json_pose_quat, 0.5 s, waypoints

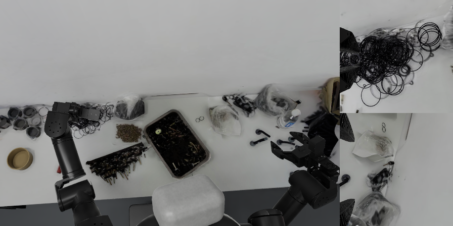R 374 -450 223, 76 30 -58, 36 -93 -1, 92. L 577 454 100, 26 10 -96, -95 21 -23, 20. Camera 78 37 1341, 36 -2 -93, -7 -100 0
{"right": {"position": [0.374, -0.450, 0.223], "rotation": [0.089, -0.874, -0.159, -0.451], "gripper": 0.092}, "left": {"position": [0.577, 0.454, 0.100], "rotation": [0.133, -0.629, 0.765, -0.043], "gripper": 0.020}}

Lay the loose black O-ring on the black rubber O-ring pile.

{"left": {"position": [0.583, 0.452, 0.096], "rotation": [0.134, -0.626, 0.767, -0.045], "gripper": 0.013}}
